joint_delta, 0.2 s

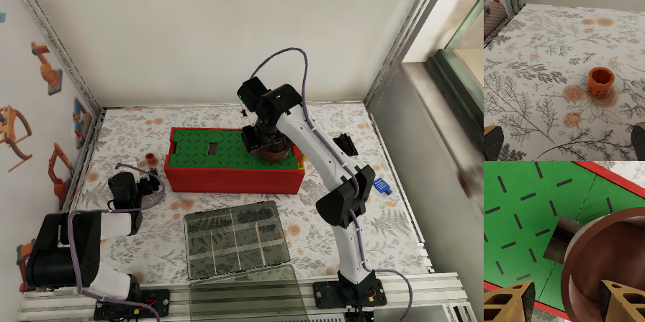R joints 34 123 136 -87 5 13, 387 -64 213, 27 8 -96, 35 -94 2, 45. L joints 1 90 23 41 -11 -2, 386 339 65, 88 19 -43, 20 -98 -2, 93. Camera -102 16 879, 54 -3 -84, -5 -100 1

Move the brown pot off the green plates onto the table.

R500481458548499500500
